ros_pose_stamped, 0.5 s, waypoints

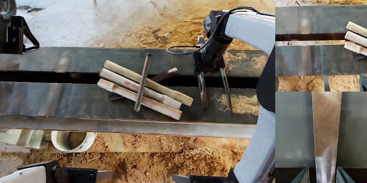R 406 -218 16, -2 1 -100, 2 -100 -1, 35. L 277 297 304, 48 1 -88, 0 -100 -1, 98. Camera 49 3 554, 44 5 -90, 5 -100 -3
right_pose: {position: {x: 0.4062, y: -0.2177, z: 0.0161}, orientation: {x: -1.000, y: -0.008, z: 0.011, w: 0.005}}
right_gripper: {position: 0.0347}
left_pose: {position: {x: 0.2774, y: 0.2969, z: 0.3039}, orientation: {x: -0.969, y: -0.001, z: -0.246, w: 0.006}}
left_gripper: {position: 0.0982}

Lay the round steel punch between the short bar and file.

right_pose: {position: {x: 0.3858, y: -0.1329, z: 0.1332}, orientation: {x: -1.000, y: -0.003, z: 0.002, w: 0.002}}
right_gripper: {position: 0.0422}
left_pose: {position: {x: 0.2774, y: 0.2969, z: 0.3040}, orientation: {x: -0.969, y: -0.001, z: -0.246, w: 0.006}}
